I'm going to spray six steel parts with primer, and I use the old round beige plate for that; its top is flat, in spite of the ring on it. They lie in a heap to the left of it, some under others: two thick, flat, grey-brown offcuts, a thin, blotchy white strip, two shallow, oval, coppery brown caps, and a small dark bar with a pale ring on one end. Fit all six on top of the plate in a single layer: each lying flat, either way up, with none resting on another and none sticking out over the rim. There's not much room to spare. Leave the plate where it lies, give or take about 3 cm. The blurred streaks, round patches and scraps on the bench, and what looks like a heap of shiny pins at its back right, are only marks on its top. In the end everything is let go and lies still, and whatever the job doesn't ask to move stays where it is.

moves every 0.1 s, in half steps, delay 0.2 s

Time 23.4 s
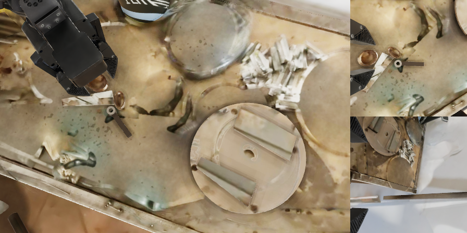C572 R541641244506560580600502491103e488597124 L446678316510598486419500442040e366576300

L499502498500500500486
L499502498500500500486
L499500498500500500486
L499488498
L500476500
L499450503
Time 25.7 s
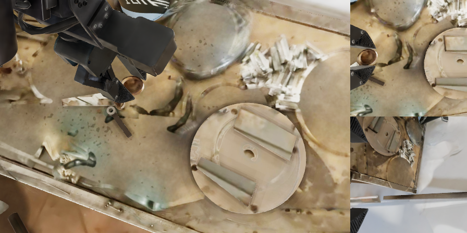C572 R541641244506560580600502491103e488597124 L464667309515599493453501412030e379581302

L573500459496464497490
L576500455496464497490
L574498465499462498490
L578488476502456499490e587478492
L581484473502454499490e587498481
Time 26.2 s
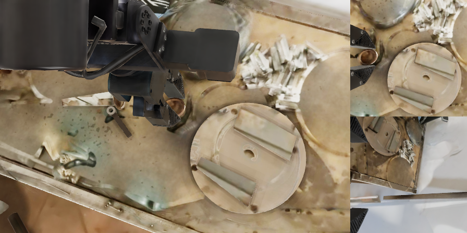C572 R541641244506560580600502491103e488597124 L479668300516599496482499402030e398591298

L570484474499462498490e571502480
L556498477497468499490e552504483
L539516484498478501490
L521522489501488502490
L516518487500492500490
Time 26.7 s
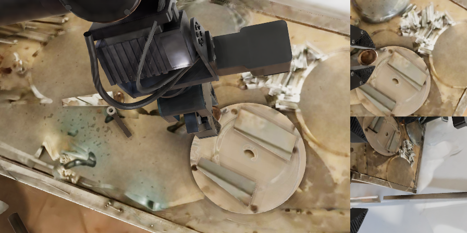C572 R541641244506560580600502491103e488597124 L492668296518598502510500400030e411590296

L509512491e504478507
L503512494e500468513
L496510514
L498512510
L499512503
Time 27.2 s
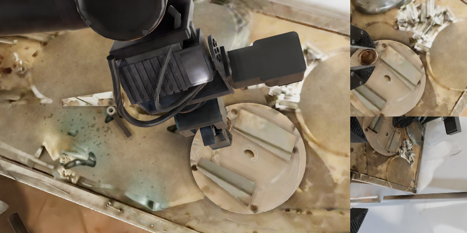C572 R541641244506560580600502491103e488597124 L495672294517598502515499401030e414588296

L500512500e500480509
L499512498e500476509
L495504512503500501514
L498500508501500502509
L497500504501500502507
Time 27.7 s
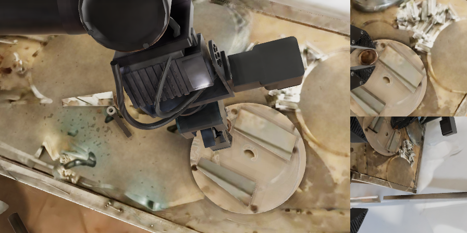C572 R541641244506560580600502491103e488597124 L495674294518598502515499401031e414586297

hold
hold
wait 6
L502488499
L500474500
L504460503
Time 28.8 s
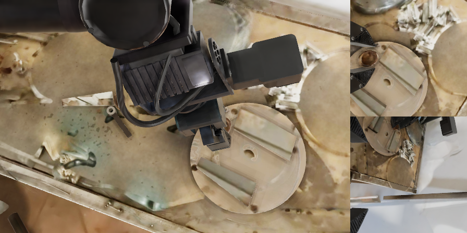C572 R541641244506560580600502491103e488597124 L495674295517599502515500401038e414585297

L503454505
L468458517501500497500e457466525
L432464525502502495500e418468533
L397484541503502496523
L387498540500504496523
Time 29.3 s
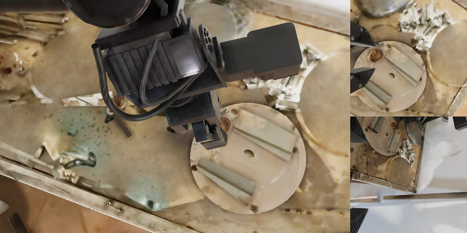C572 R541641244506560580600502491103e488597124 L491665294518598501513499401038e409580300

L384506537502504495517
L382508534502502495506
L380510530500502496500
L379510533500502496500e373480479
L397508528500502496500e394476475
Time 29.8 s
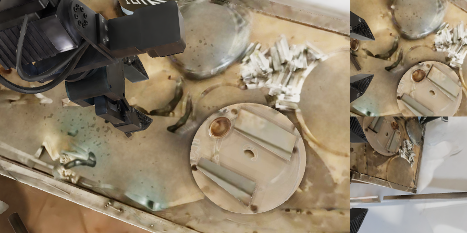C572 R541641244506560580600502491103e488597124 L464664303523597502508500400061e379579302

L409506526
L435504519500502500500
L449504516
L473502510
L489500506
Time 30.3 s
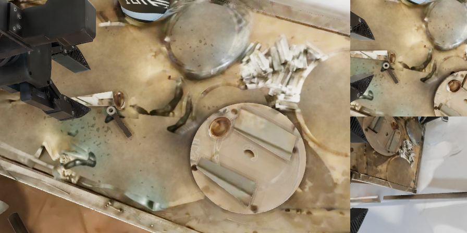C572 R541641244506560580600502491103e488597124 L443666308525597501505500400061e357575297

hold
hold
L501508502500500500470
L504516503501502502470
L506522499501502506478
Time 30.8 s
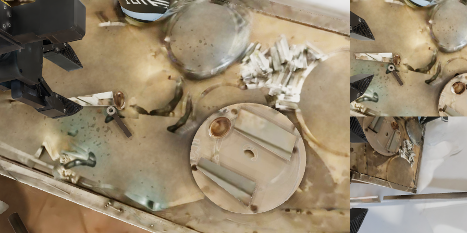C572 R541641244506560580600502491103e488597124 L441667309525597501505500400057e355574296

L507524496499502507492
L506534494
L501546497
L499544494
L497536495
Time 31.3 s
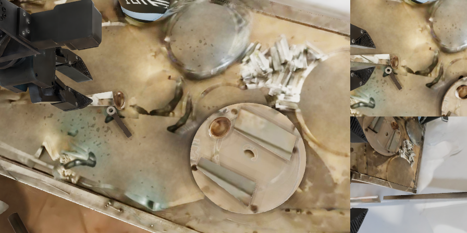C572 R541641244506560580600502491103e488597124 L443672310522597502504501400032e359576298

L500524496
L498516496
L499508498498500501475
L499504498498500501475
L500502500501500502483
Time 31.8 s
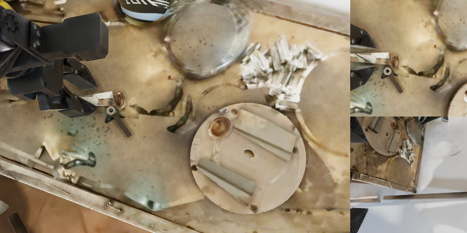C572 R541641244506560580600502491103e488597124 L442679310522598501504500400028e360579297

L500502500501500502490
L500502500500500500490
L498502501500500500490
L497490499
L497478499
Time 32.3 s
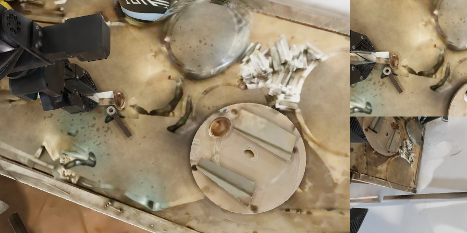C572 R541641244506560580600502491103e488597124 L443679309521598501504500400017e361579298

L500452504
L502430508
L503450510
L504482512
L497500504
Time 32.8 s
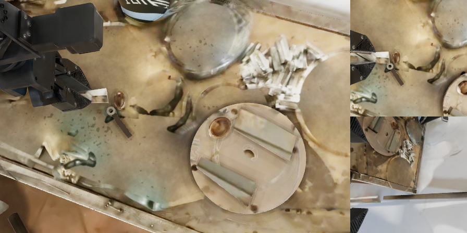C572 R541641244506560580600502491103e488597124 L442670308521598500503500400017e360576298

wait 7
L527498488499508498490
L555498475499516498490
L571496467499520498490
L548496479499514498490
L546498480499514498490
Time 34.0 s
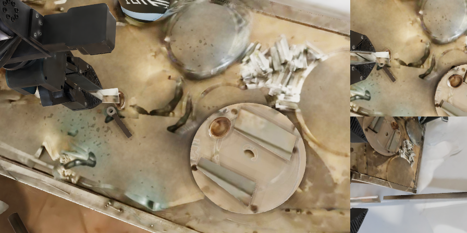C572 R541641244506560580600502491103e488597124 L449668306522598499497500400017e364576300

L559498475499516498490
L574496465500520496490
L548496479500514496490
L545496478499514498490
L557496476499516498490
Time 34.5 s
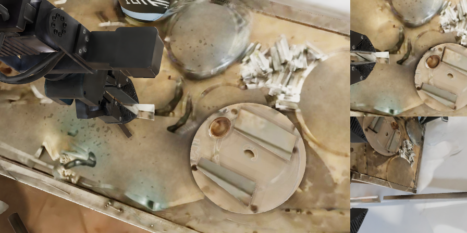C572 R541641244506560580600502491103e488597124 L462668300523597495484499401017e376576303

L574494465500520496490
L548498479501514497490
L547498477499514498490
L557498476499516498490
L572494466500520496490
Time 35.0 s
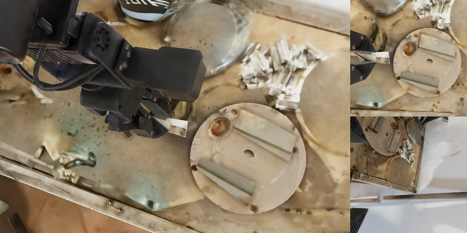C572 R541641244506560580600502491103e488597124 L474668295524597491471499404017e387576304

L545496478501514497490
L545496478501514497490
L559498475501518497490
L572496466499520498490
L545496478500512500490
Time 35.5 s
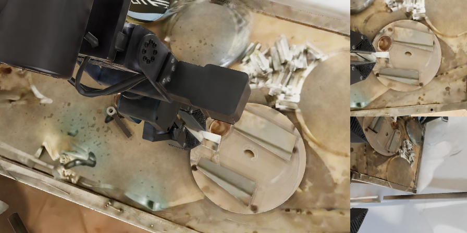C572 R541641244506560580600502491103e488597124 L488667289525596487458499409017e399575304

L545496478501512497490
L558498473500518496490
L566496467500520496490
L543496479502512499490e537510485
L534508484500510500490e528520485
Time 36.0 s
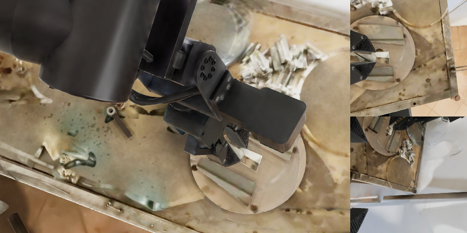C572 R541641244506560580600502491103e488597124 L502667282525595483446499416017e411573301

L533518478497510499490
L531520477499508498490
L525516482499506498490
L519512485497506499490
L510508490
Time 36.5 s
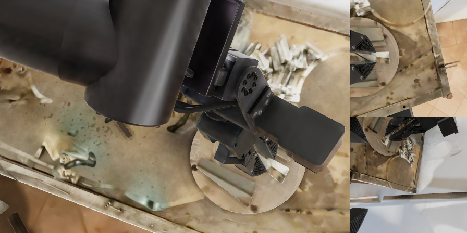C572 R541641244506560580600502491103e488597124 L510669279525595482439500421017e419576298

L505510493
L502514495e499522494
L502516495e499526494
L502514490
L500510496
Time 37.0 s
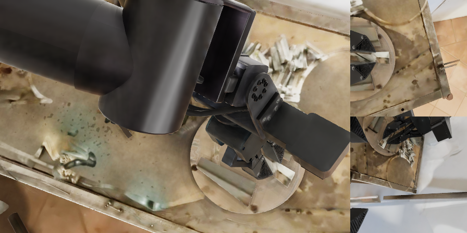C572 R541641244506560580600502491103e488597124 L512672278524595481437500422017e421578296

L503508496
L503506496500500500514
L501504497500502500509
L502502495500502500506
hold
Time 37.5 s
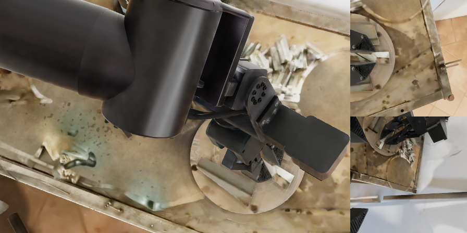C572 R541641244506560580600502491103e488597124 L512674278524595480438500422021e421581296

hold
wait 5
L500486500
L500474500
L504458503
L503450505
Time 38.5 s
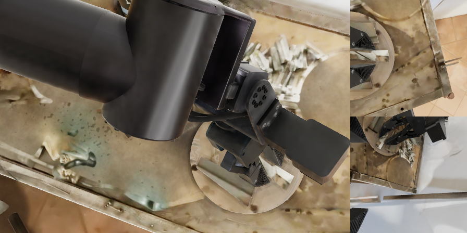C572 R541641244506560580600502491103e488597124 L512673277523595480437499422025e421580296

L475454520501512497500
L447462533501524497500e437472531
L417482556502530499535e414476535
L403494556499534498535
L393502564500536500526
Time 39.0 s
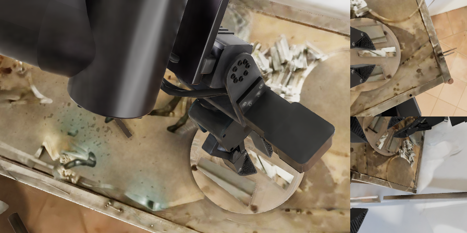C572 R541641244506560580600502491103e488597124 L505663280522595476428500431029e413574300

L396502565501538502509
L398504564501538502500
L398504564500536500500e428500505
L398504564500536500500e432508500
L400506558499536498500
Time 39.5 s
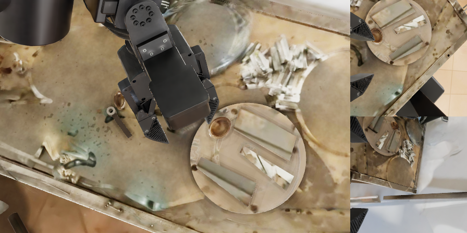C572 R541641244506560580600502491103e488597124 L480664293512594469407500462059e394569305

L414506551499530498500
L423508543498524501500
L445506532498518501500
L459504524501514502500
L477502512501508502500
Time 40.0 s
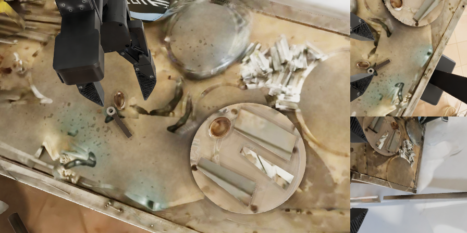C572 R541641244506560580600502491103e488597124 L459664305503594466400501491059e383570305

L491500505
hold
hold
hold
L498510505506502499470
L498522508512502501470
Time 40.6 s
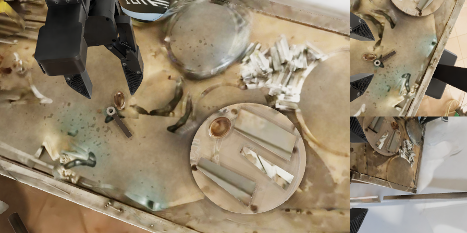C572 R541641244506560580600502491103e488597124 L455665307501594466400500496059e382571305

L498524505513502500478
L498524505513504500492
L498530505510504502500
L499538503507502501500
L501538497
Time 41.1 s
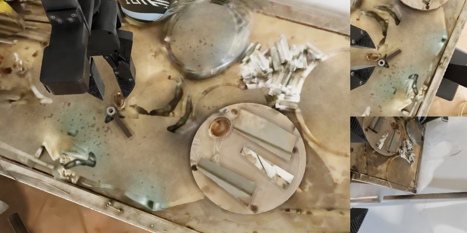C572 R541641244506560580600502491103e488597124 L455670309500597475400500499030e382571304

L499534494
L501522497
L501514497
L502508499500502500476
L503504496500502500476
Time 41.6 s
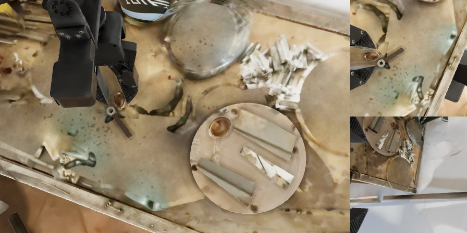C572 R541641244506560580600502491103e488597124 L454678309500597478400500499030e383574304

L503502496500500500484
L501500497500500500490
L501500497499500498490
L501502497499500498490
L502488499
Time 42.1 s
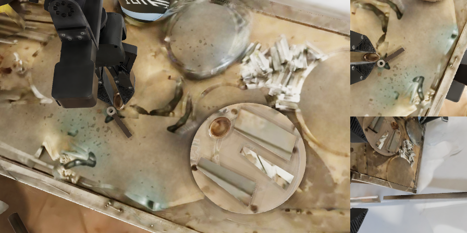C572 R541641244506560580600502491103e488597124 L454678309500597478400500499017e384574304

L502476499
L503450501
L503428505
L506450506e482488500
L506480508e492502498
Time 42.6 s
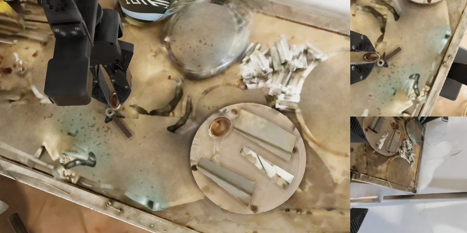C572 R541641244506560580600502491103e488597124 L454672308500597476400500499017e382572304

hold
hold
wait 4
L523500483500486500490
L548498463497470499490
L539498463496482497490
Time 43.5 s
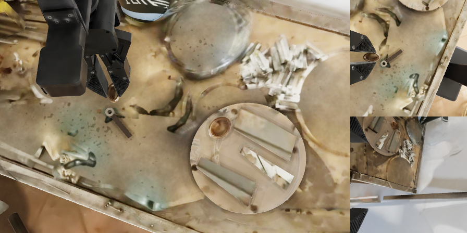C572 R541641244506560580600502491103e488597124 L455668309501597478400500497017e380570304

L541498462497482499490
L553498460497470499490
L544496463498482496490
L541498462499482498490
L553500458497472499490
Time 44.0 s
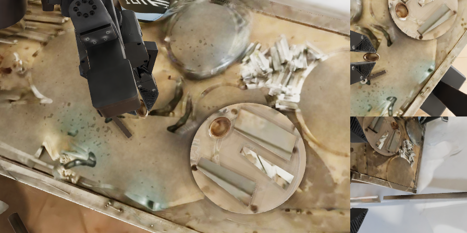C572 R541641244506560580600502491103e488597124 L466667301507597477404501473017e383572304

L543498461496484497490e521522498
L541498462496482497490e520526496
L552500457497470499490
L542498459497482499490
L544498459496482497490
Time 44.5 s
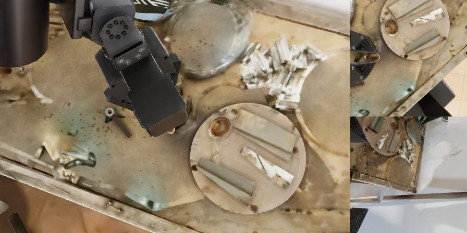C572 R541641244506560580600502491103e488597124 L477667294513597479413501451017e387576304

L553500460498470496490
L544498459496482497490
L543498457496482497490
L553498458497470499490
L543496457496482497490
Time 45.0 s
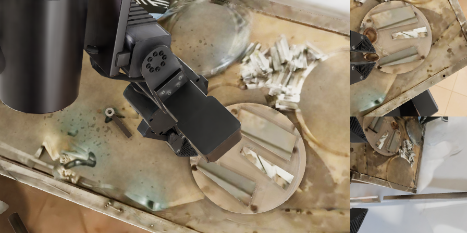C572 R541641244506560580600502491103e488597124 L487667286519596480425502434017e396582302

L544498456496482497490
L553500458497470499490
L544498456495482498490
L543498452495482498490
L544500463497474499490
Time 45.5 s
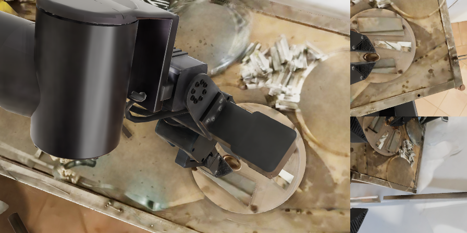C572 R541641244506560580600502491103e488597124 L499666278524596485442501418017e407591297

L546498450494482497490
L532510462496486497490
L525520475497488499490
L519522476497492499490
L516516483497494499490
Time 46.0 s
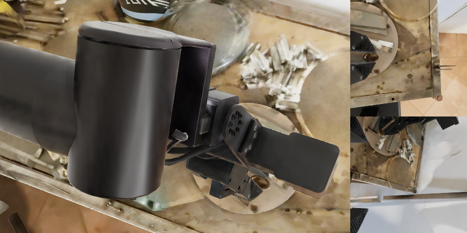C572 R541641244506560580600502491103e488597124 L507667272528595488457501410017e416599289

L510510485e511498494
L506508494e506492503
L505508504
L501514502
L499514498
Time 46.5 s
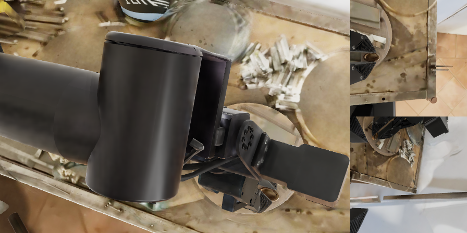C572 R541641244506560580600502491103e488597124 L510671269529595487461499408017e419602286

L500514500
L500512500e502488508
L499508498501498502514e502486508
L500500509503498501509
L499500503502500499506
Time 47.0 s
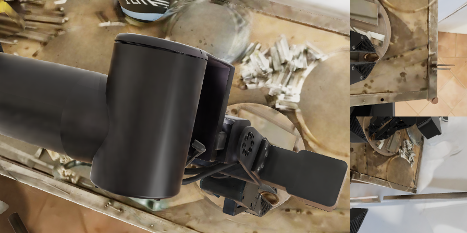C572 R541641244506560580600502491103e488597124 L510674268529595487461499408017e419602286

hold
hold
hold
hold
hold
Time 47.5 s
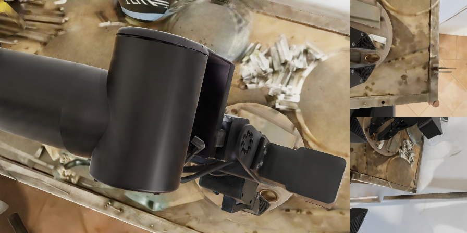C572 R541641244506560580600502491103e488597124 L510674269529595488462500408025e419601286

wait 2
L500486500
L500474500
L504458503
L505450502
L478454518503508501500e485448540
L449460536504516503500e454424563
L421478576509520504530
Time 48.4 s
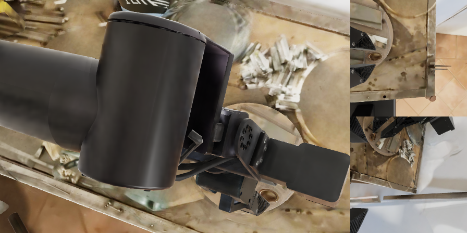C572 R541641244506560580600502491103e488597124 L508667267528595486460498408025e417598289

L406490578509524504530
L396500581509524504522
L397500578509524504508
L394502577508524507500
L395502574508524507500
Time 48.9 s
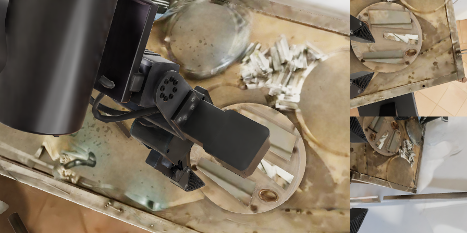C572 R541641244506560580600502491103e488597124 L488664280523596483441500419053e399580302

L397502575507522505500
L397502571507522505500
L409502562506520506500
L424500552505516504500
L446500543504510503500
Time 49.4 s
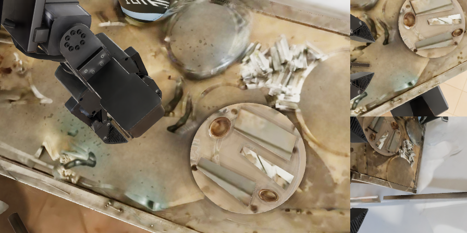C572 R541641244506560580600502491103e488597124 L463665295514598483424500435054e378567304

L459500533504508503500e466498491
L479498520e481504494
L495500507
hold
L502498504
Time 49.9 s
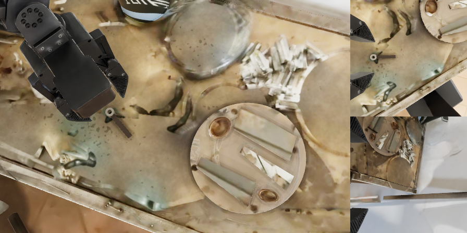C572 R541641244506560580600502491103e488597124 L452666302511598485419500442054e369564303

L502498504
L502498504
L502498504
L502498504
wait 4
L500508500504496503471
L499518498507494505471
L502524490506496506478
L499526489506496506492
L498534492505496504500
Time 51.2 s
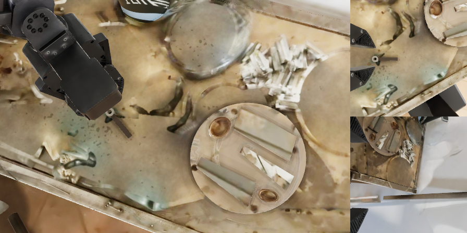C572 R541641244506560580600502491103e488597124 L452667304509599489421501439030e371565303

L497542490503498505500
L496540493
L499534494
L498524496
L498516496
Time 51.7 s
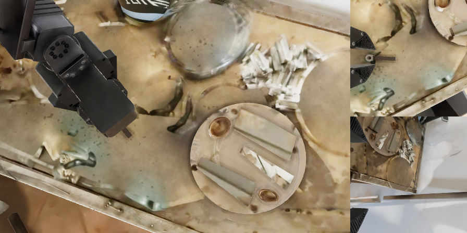C572 R541641244506560580600502491103e488597124 L452675303506600492422500437025e375569304

L499508498500502500474
L499506498500502500474
L498504496500500500483
L498504496500500500487
L498504496500500500487
